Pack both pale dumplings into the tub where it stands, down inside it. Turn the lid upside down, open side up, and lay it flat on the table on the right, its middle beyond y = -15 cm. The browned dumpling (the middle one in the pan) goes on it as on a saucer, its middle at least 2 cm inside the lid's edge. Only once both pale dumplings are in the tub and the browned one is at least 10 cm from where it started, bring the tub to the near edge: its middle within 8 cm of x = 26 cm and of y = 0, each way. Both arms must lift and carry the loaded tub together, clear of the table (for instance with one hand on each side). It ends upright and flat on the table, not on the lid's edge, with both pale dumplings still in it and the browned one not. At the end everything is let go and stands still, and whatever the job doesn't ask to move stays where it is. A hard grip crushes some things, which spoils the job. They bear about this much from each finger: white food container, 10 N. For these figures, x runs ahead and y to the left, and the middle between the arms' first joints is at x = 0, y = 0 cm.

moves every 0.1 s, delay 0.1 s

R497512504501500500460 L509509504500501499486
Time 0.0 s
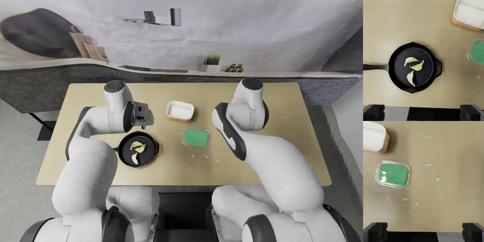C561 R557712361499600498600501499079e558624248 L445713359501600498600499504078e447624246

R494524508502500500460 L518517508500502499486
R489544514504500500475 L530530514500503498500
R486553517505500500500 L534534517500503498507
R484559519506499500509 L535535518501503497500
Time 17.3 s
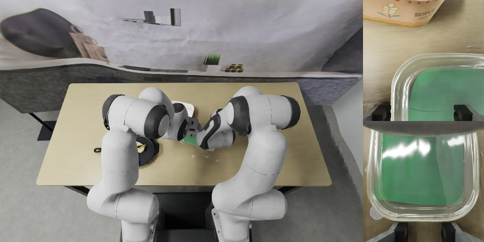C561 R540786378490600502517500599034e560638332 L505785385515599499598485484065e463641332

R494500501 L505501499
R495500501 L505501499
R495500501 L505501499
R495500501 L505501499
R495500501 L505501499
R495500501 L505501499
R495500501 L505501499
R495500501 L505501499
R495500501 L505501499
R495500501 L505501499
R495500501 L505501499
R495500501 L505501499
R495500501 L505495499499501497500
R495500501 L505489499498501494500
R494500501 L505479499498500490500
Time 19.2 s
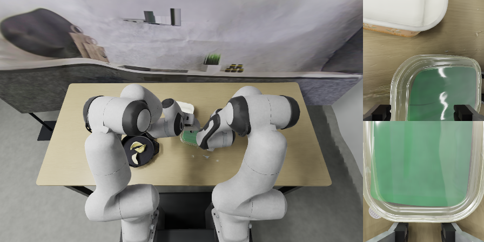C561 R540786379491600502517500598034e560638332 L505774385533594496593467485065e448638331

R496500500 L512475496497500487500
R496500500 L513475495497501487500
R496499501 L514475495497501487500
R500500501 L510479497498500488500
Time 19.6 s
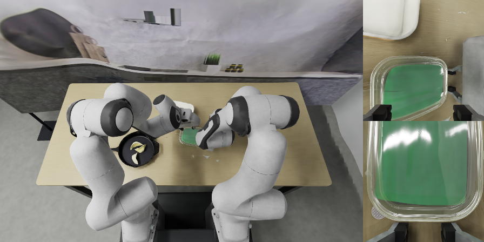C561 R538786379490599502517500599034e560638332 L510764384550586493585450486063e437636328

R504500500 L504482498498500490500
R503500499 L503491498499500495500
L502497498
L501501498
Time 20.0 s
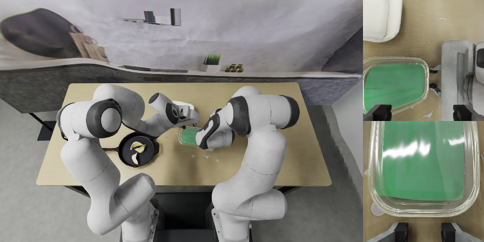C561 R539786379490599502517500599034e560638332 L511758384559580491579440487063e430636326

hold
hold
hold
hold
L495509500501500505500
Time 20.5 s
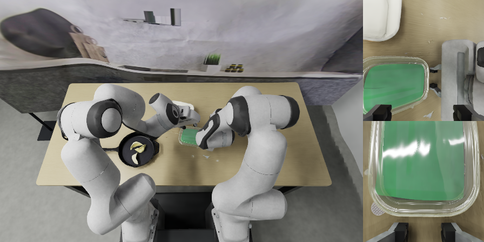C561 R539786379490599502517500599034e560638332 L512758384559580491579440487063e431636326

L489518502502500511500
L482532503503501519500
L479539504504501524500
L480542505504500524500
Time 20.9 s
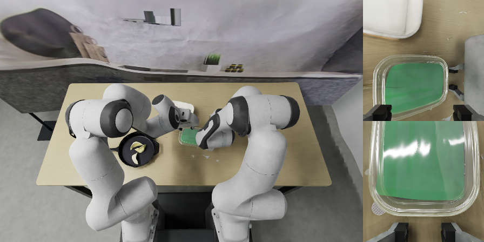C561 R539786379490599502517500599034e560638332 L506767384543590494589457485063e440635327

L485540505504500521500
L492532504502500514500
L498525503502500508500
L500513501
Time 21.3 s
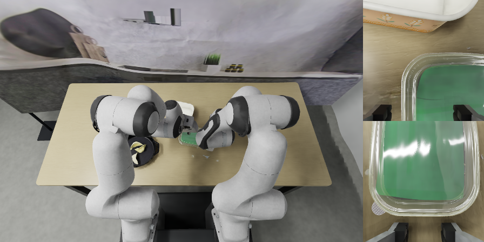C561 R539786379490599502517500599034e560638332 L501781385519598497597481484063e456639331

L499507501
L499504500
L500505500
L500506500
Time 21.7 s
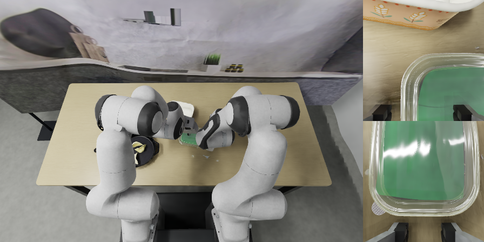C561 R539786379490599502517500599034e560638332 L501784385517598498597482484063e458641333

L500505501
L500505501
L500505501
L500505501
L500505501
L500505501
L500505501
L500505501
L500505501
L500505501
L500505501
L500505501
L500505501
L500505501
L500505501
L500505501
R499500500 L500503501
R498500501 L501501501500500501500
R498500501 L503501500500500502500
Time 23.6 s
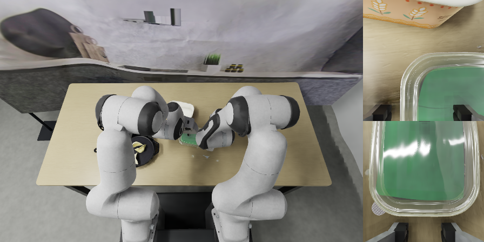C561 R539786379490599502517500599034e560638332 L501784385517598498597483484063e459641333

L506502500
L508501498500500502500
L506501499
L506501499
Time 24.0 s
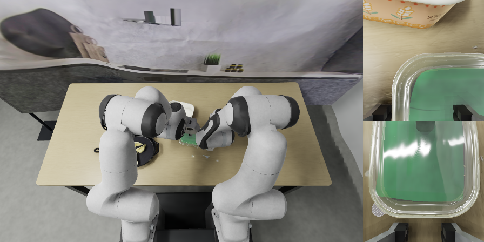C561 R539786379490599502517500599034e560638332 L503785385515599499598485484063e461641333

L506501499
L507502498
L508502498
L508502498
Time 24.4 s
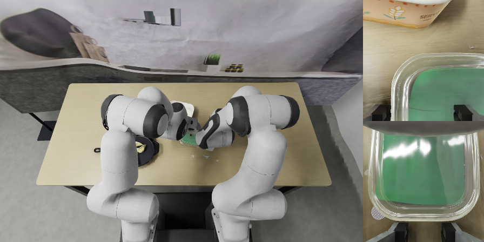C561 R539786379490600502517500598034e560638332 L504785385515599499598485484065e463641332

R498501500 L508501498
R497501500 L507500498
R497500500 L507499498
R497500500 L507497498499501499500
R497500500 L506495498499501498500
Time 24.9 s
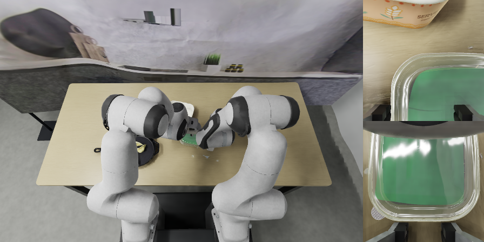C561 R539786379490600502517500598034e560638332 L505784385514599499598485484065e463641332

R496500500 L506494498
R496500500 L506495498500500497500
R496500500 L506496497
R496500500 L506497497
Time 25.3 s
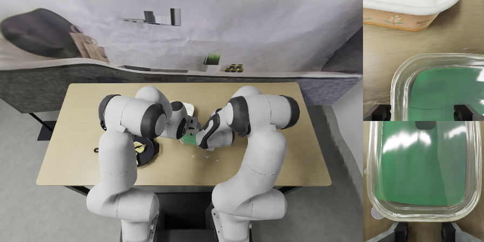C561 R539786379491600502517500598034e560638332 L505782385517599498597483484065e461640332

R496500500 L506498498
R496500500 L506499498
R496500500 L506500498
R496500500 L506500498
R497500500 L506500498
R497500500 L506500498
R496500500 L506500498
R496500500 L506500498
R497500500 L506500498
R497500500 L506500498
R496500500 L506500498
R496500500 L506500498
R497500500 L506500498
R497500500 L506497498499500496500
R497500500 L506493498498500494500
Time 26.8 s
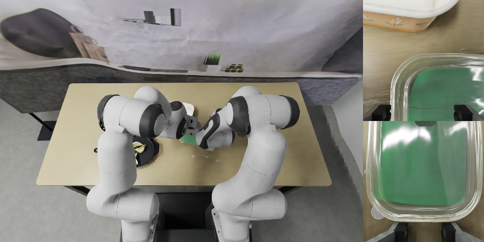C561 R539786379491600502517500598034e560638332 L505781385518598498597482484065e460640331

R496500500 L506491498498501493500
R496500500 L506491497499501493500
R496500500 L507491497499500493500
R496500500 L507490497499500494500
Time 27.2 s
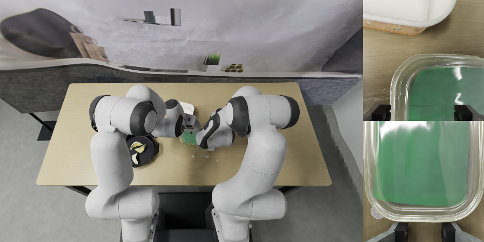C561 R540786379491600502517500598034e560638332 L505778385526597497595474485065e453639332

R496500500 L507490497499501494500
R496500500 L507490497499501494500
R496500500 L506495497499500496500
R496500500 L506499497
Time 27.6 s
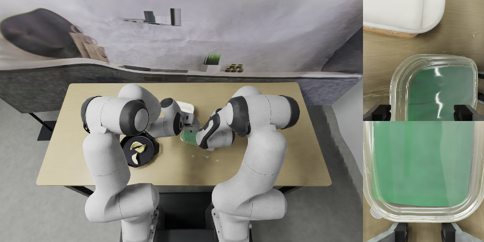C561 R539786379491600502517500598034e560638332 L505774385533594496593467485065e448638331

R497500500 L507501498
R497500500 L507501498
R497500500 L507501498
R497500500 L506500498
R497500500 L506500498
R497500500 L506500498
R497500500 L506501498
R497500500 L506501498
R497500500 L506501498
R497500500 L506501498
R497500500 L506501498
R497500500 L507496498499501497500
R497500500 L508492498499501495500
R497500500 L508489497498500493500
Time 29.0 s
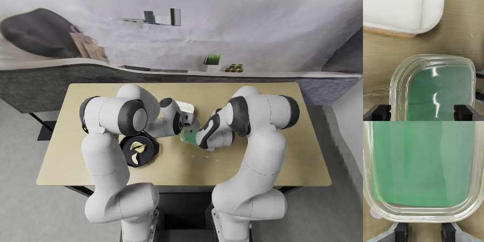C561 R539786379491600502517500598034e559638332 L506773385534594496593465485065e446637330

R497500500 L508489497498500493500
R497500500 L509489497499501493500
R497500500 L509490497499501494500
R497500500 L509490497499500494500
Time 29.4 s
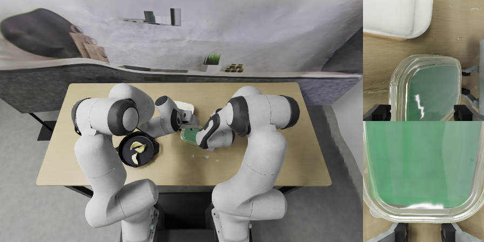C561 R539786379491600502517500598034e560638332 L506769385542591494589458485065e441637329

R497500500 L509490497498500494500
R497500500 L509490497498501494500
R497500500 L509490497498501494500
R497500501 L508494497499500496500
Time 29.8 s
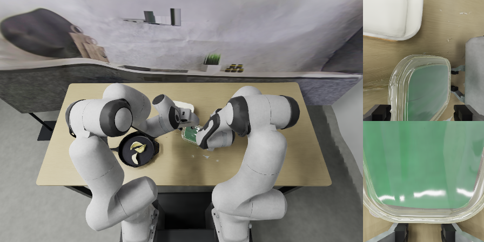C561 R540786379491600502517500598034e560638332 L508764385548588493586452486065e437636328

R497500501 L507498498
R497500501 L506501498
R498500501 L506501498
R498500501 L506501498
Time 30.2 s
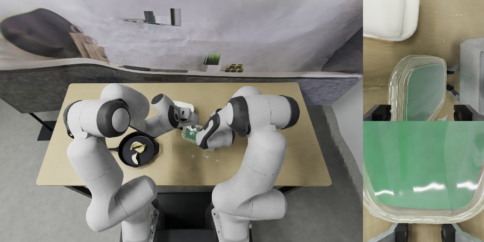C561 R539786379491600501517500598034e560638332 L508763385549587493586450486065e435636327

R498500501 L506501498
R498500501 L506501498
R497500501 L506501498
R497500501 L506501498
R498500501 L506501498
R498500501 L506501498
R497500501 L506501498
R497500501 L506501498
R498500501 L508496497499501496500
R498500501 L510492497499501494500
R498500501 L511488497498500492500
R497500500 L510489497498500492500
R497500500 L510489496499501492500
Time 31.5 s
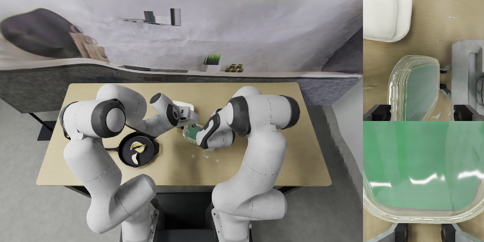C561 R540786379491600501518500598034e560638332 L509760385555583492582444487065e432636326

R497500500 L510489496499501492500
R497500500 L511489496498500491500
R498500500 L511490497498500491500
R498499501 L510490497498501491500
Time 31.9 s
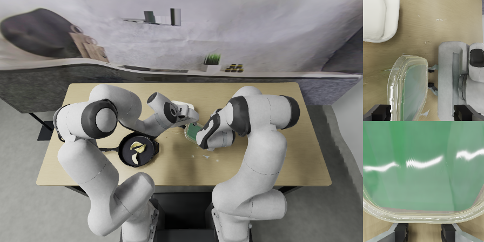C561 R540786378491600501518500598034e560638332 L511755384563577491576436488065e426637326

R498499501 L510490497498501491500
R498499501 L510489497498501491500
R498499501 L509490497499500491500
R498499500 L509491497499500491500
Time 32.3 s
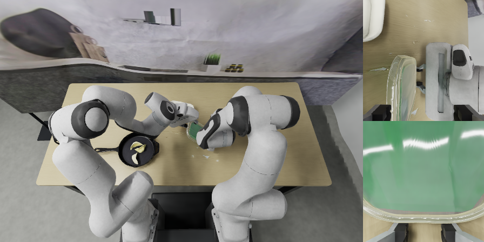C561 R540786378491600501518500598034e560638332 L514751384571569489568428489064e420639326

R498499500 L508492497498500491500
R498499500 L506496497499501494500
R498499501 L504499498
R498499501 L504500498
